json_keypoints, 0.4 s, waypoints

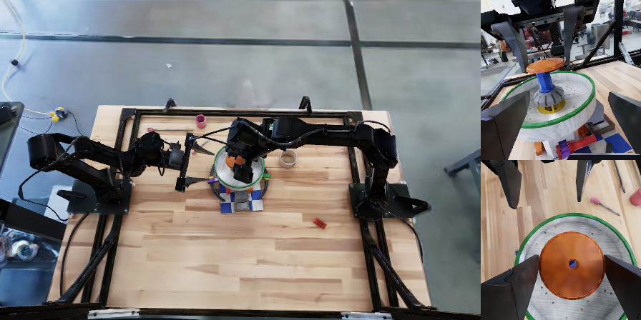R 70 18 200, 9 50 -86, 99 -17 1, 62. L 54 106 181, -13 -99 -7, -97 14 -20, 79. Camera -314 6 1024, 42 0 -91, 1 -100 1
{"right": {"points": [58.9, -42.2, 303.8, 29.6, 24.7, 200.1, 110.4, 10.7, 200.7]}, "left": {"points": [70.2, 224.9, 189.5, 6.4, 113.4, 170.9, 102.4, 99.2, 190.4]}}

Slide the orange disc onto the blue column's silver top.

{"right": {"points": [63.2, -47.7, 302.4, 54.0, 14.6, 198.2, 95.1, 7.5, 198.6]}, "left": {"points": [70.1, 225.1, 189.5, 6.1, 113.6, 170.9, 102.5, 99.3, 190.5]}}
